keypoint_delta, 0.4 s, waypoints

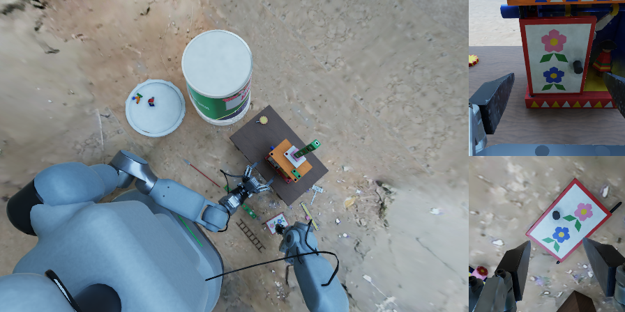R 223 1127 -167, 0 100 1, -96 0 28, 50. L 138 987 92, 71 26 65, 67 1 -74, 80. Camera 1205, 0 99 14, 100 0 0

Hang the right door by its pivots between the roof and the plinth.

R494561492474500502523500488 L501500500502500497496500504
